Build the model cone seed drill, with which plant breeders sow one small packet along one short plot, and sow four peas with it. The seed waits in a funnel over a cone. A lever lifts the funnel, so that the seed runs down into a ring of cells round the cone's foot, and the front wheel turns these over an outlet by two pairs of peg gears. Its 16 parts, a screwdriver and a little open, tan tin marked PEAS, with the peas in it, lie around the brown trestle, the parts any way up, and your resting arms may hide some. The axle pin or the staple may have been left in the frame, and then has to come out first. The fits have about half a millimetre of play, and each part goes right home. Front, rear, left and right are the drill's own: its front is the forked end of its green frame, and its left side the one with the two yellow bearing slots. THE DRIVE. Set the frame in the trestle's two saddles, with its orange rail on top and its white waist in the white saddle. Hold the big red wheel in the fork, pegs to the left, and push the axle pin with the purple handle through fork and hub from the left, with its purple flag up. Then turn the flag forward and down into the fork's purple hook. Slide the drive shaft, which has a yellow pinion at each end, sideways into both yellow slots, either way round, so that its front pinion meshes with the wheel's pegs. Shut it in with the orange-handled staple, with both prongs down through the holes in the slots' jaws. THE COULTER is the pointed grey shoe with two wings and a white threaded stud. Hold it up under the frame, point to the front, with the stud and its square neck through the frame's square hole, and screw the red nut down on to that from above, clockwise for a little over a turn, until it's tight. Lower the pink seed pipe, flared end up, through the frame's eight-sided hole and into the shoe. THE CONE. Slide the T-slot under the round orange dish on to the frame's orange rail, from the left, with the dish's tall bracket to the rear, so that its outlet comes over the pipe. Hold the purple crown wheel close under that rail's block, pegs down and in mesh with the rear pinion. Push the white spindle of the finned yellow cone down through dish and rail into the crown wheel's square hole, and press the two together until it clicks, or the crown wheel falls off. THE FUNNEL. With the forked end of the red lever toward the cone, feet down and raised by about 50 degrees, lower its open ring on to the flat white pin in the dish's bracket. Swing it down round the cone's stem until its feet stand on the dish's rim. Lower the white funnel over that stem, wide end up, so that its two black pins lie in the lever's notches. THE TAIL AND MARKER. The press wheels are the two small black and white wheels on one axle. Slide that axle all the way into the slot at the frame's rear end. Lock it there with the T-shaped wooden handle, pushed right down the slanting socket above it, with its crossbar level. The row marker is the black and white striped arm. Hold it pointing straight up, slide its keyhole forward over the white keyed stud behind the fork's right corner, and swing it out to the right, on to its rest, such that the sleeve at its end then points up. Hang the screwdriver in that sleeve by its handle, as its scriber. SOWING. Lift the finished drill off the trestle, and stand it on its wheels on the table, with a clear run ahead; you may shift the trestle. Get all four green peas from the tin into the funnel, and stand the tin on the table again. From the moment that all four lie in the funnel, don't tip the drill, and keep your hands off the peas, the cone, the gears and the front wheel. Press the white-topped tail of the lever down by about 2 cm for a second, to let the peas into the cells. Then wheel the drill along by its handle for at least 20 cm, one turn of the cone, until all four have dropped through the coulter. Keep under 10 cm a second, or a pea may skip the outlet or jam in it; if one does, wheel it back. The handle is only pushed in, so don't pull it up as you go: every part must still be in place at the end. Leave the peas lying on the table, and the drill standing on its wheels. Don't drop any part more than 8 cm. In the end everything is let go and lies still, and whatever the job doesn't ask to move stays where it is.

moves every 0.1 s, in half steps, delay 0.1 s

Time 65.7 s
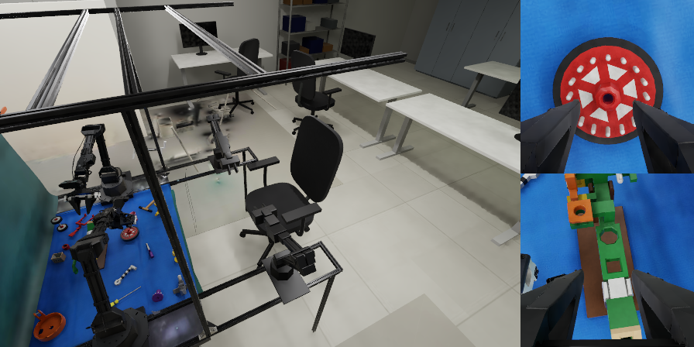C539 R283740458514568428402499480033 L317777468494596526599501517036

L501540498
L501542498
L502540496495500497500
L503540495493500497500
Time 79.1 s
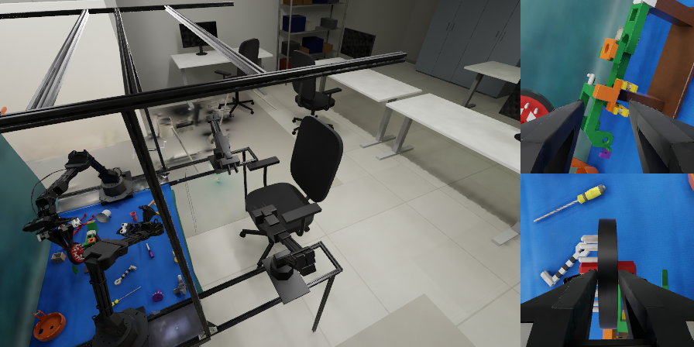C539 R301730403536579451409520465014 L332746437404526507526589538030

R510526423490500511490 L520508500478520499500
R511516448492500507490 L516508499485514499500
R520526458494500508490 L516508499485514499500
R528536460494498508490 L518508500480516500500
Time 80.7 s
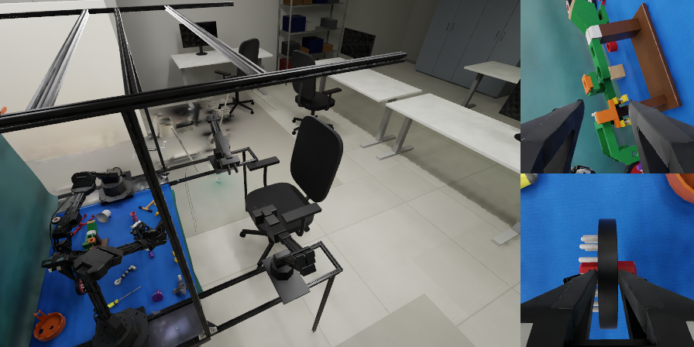C539 R302765390516588455406500467014 L347751438414537536528592472030

R504458500494500499490 L530524488468532507500
R503456499492500498490 L530526488468532507500
R503456499492500498490 L528528487467530509500
R503464499494500499490 L527530484467530509500
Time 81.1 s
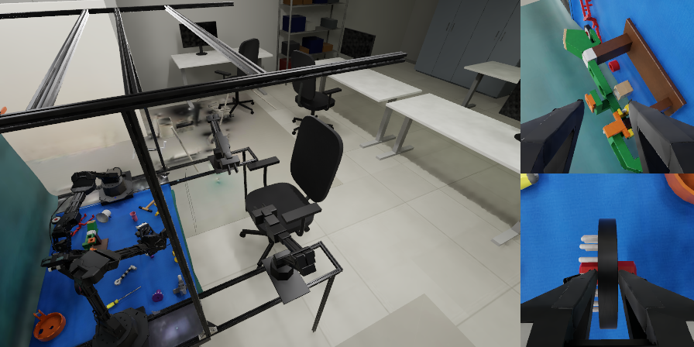C539 R302764390516588455406500467014 L352753437420540544518587453030

R503478499 L527528484469530510500
R502494501 L526530481469532510500
R504494500 L526532483469532510500
R504494500 L524532482469532510500
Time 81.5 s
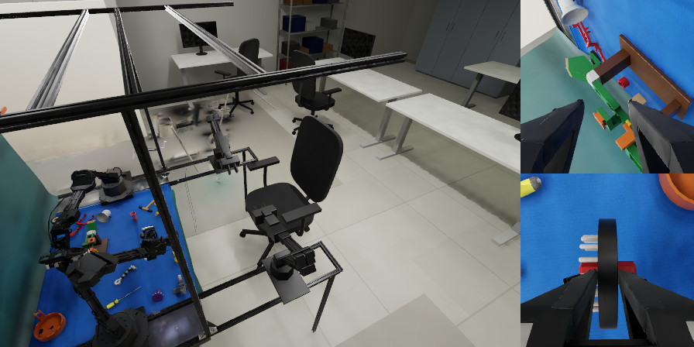C539 R301761390516587453406499467014 L357757435426544551503577436030

R504494500 L523534480468532511500
R503494499 L523534480468532511500
R501494498 L521534479468530511500
L519536478469530514500
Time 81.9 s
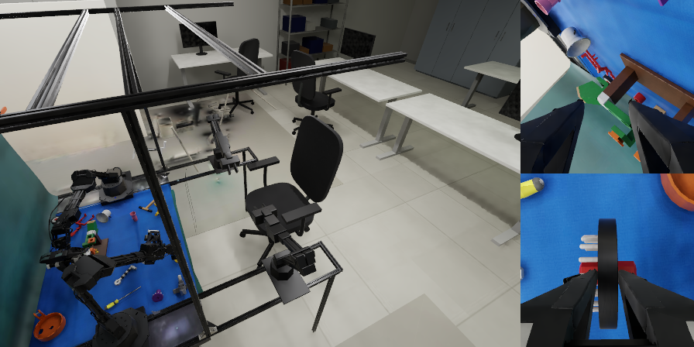C539 R302760390516587453406499466014 L361761432434550557482563424030

L518538475469532514500
L516540476467532513500
L515538478470532512500
L515538478470530512500
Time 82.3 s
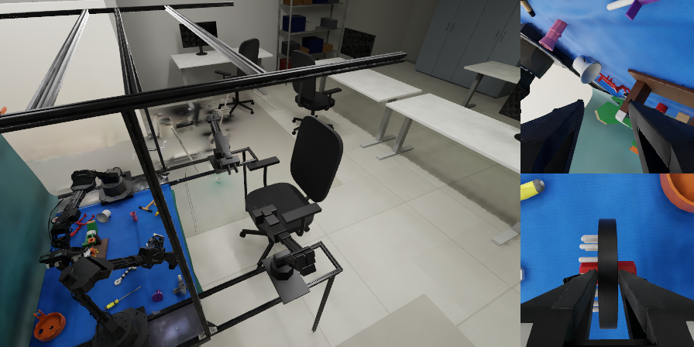C539 R302760390516587453406499467014 L364765430440554560465549420030

L513538477469532514500
L513540477469532514500
L510542478469532514500
L507542481469532514500
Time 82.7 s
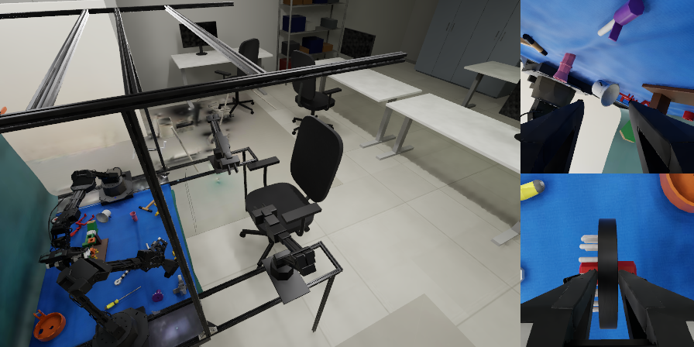C539 R302760389516587453406499467014 L367769428447559562446533423030

L505542480469530514500
L500542482469530514500
L496544485469530514500
L490546489472528513500
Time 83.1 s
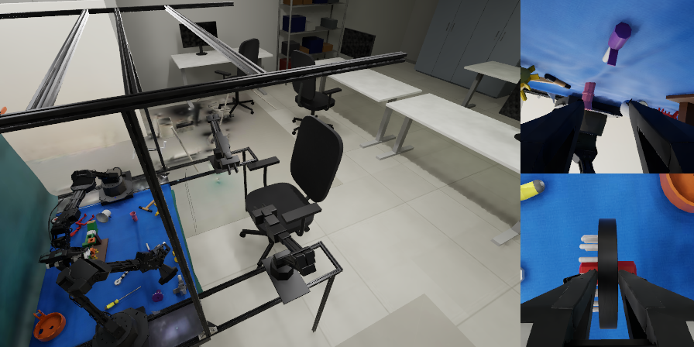C539 R302760389516587453406499467014 L369774426456565562427514433030

L485546489474522512500
L486542487478516509500
L487540490483508508500
L488538492487504505500
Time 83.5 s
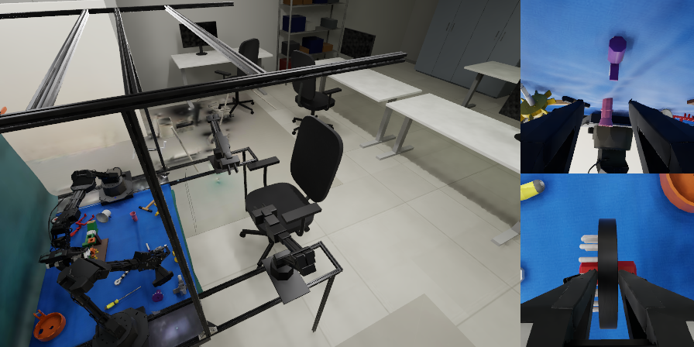C539 R302760389516587453406499467014 L368777427459568561419504441030

L487536494489502506500
L488534497491502505500
L489534499491502505500
L490528498492500503500
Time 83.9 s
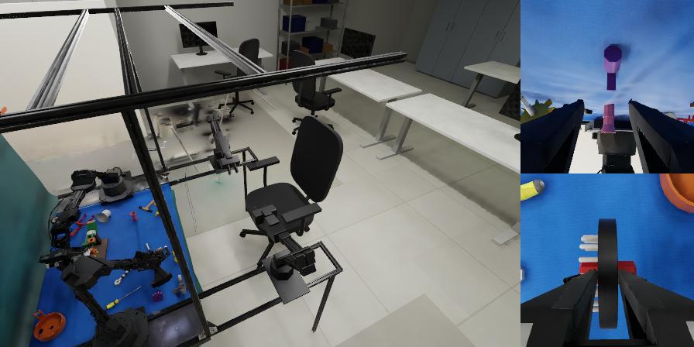C539 R302760390516587453406499467014 L367780427459568561418501443030

L494524495493498501500
L496518494
L498518495
L496518494
L496518494
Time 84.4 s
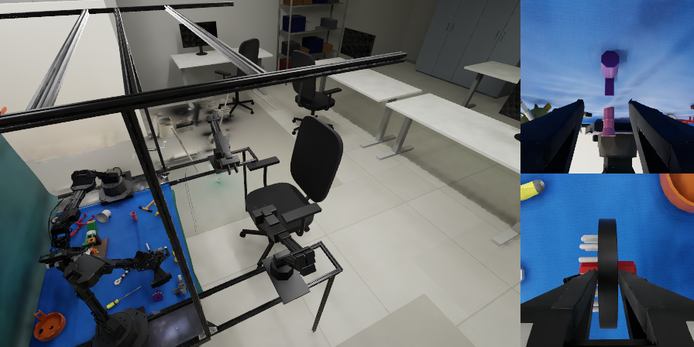C539 R302760390516587453406499467014 L366781428458568560418500443030

L498512495
L499508497
L499504497
hold
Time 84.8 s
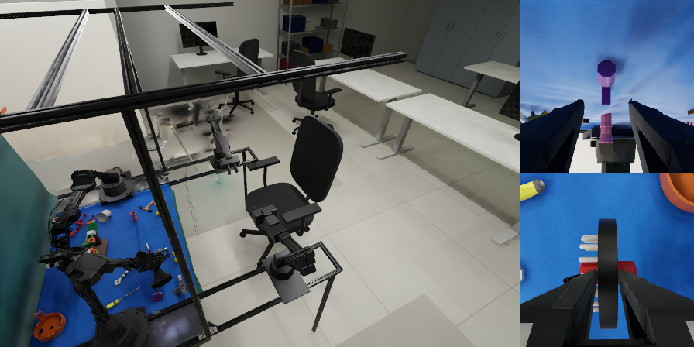C539 R302760390516587453406499467014 L366783427458570558418499442030

hold
hold
L488512512501498498516
L478522523504496497516
L480518519501498498509
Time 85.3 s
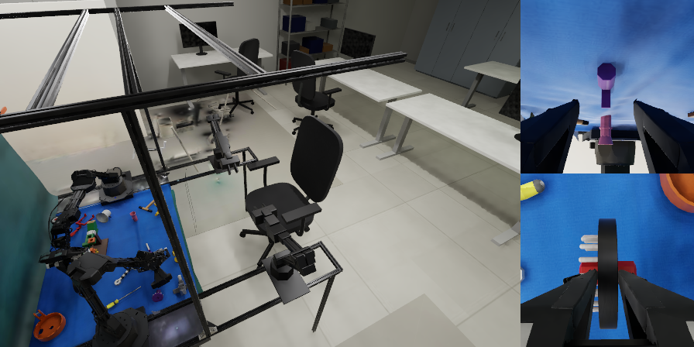C539 R302760390516587453406499467014 L365785428458570558419500442041

L485518517
L491518520
L491520520501504503500
L494512513
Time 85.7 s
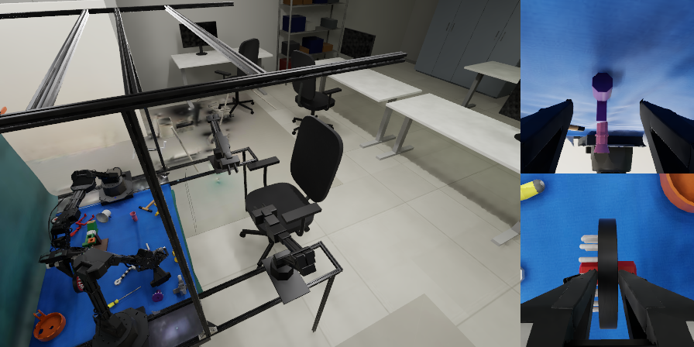C539 R302760390516587453406499467014 L362788431458570558419500441046

L498510510
L497510512
L495512511
L493510510
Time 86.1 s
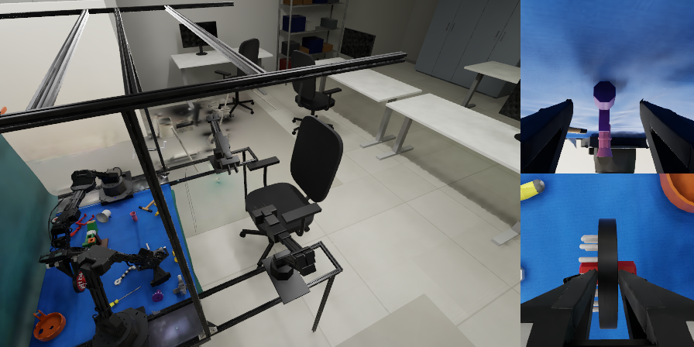C539 R302760390516587453406499467014 L361790433458569558419500442046

L497506507
L498506508
L498508508499502502500
L497506505
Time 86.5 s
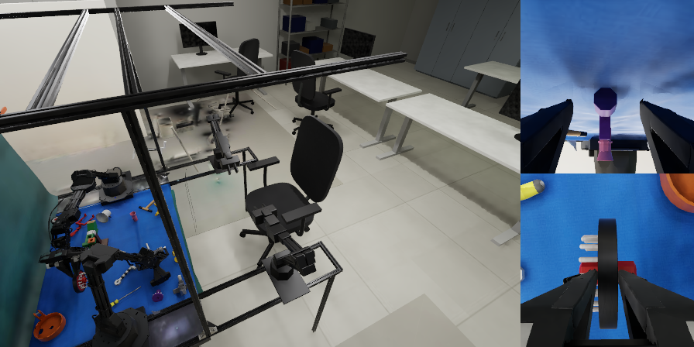C539 R302760390516587453406499467014 L360792435458570558418499442046

hold
hold
hold
hold
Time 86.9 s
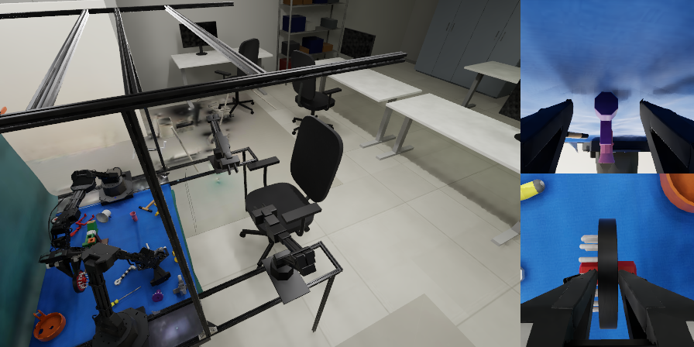C539 R302760390516587453406499467014 L360793435458570558418499443046

L500498500500500500460
L500498500500500500460
L500498500500500500469
L500498500500500500486
